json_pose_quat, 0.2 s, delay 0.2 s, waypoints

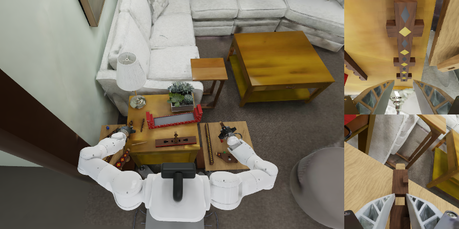R 525 -405 55, 76 0 -64, 34 -85 41, 24. L 552 373 54, 71 -5 -70, 7 100 0, 27. Camera -98 8 1389, 50 1 -87, 0 -100 -1
{"right": {"position": [0.525, -0.405, 0.055], "rotation": [0.117, 0.871, 0.251, 0.405], "gripper": 0.024}, "left": {"position": [0.552, 0.373, 0.054], "rotation": [0.385, 0.031, 0.922, -0.013], "gripper": 0.027}}

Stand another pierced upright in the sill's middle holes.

{"right": {"position": [0.524, -0.408, 0.056], "rotation": [0.124, 0.870, 0.250, 0.406], "gripper": 0.000}, "left": {"rotation": [0.385, 0.032, 0.922, -0.013], "gripper": 0.026}}
